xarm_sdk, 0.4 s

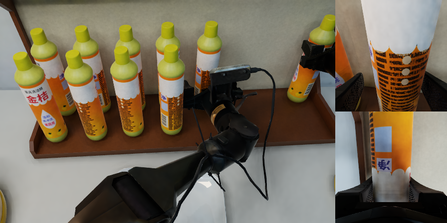R 576 -312 183, 98 11 -14, -11 99 0, 45. L 554 -52 92, 96 24 -17, 24 -97 -3, 77. Camera 22 32 550, 69 0 -72, -1 -100 -1
right.set_servo_cartesian([575.9, -312.1, 182.7, 178.2, 81.8, -175.3])
right.set_gripper_position(388)
left.set_servo_cartesian([554.4, -52.0, 91.7, -171.2, -80.2, 5.0])
left.set_gripper_position(657)

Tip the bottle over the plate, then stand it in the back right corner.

right.set_servo_cartesian([573.5, -312.7, 176.5, 175.4, 80.9, -178.2])
right.set_gripper_position(614)
left.set_servo_cartesian([555.6, -58.0, 92.4, -172.9, -80.0, 5.2])
left.set_gripper_position(175)
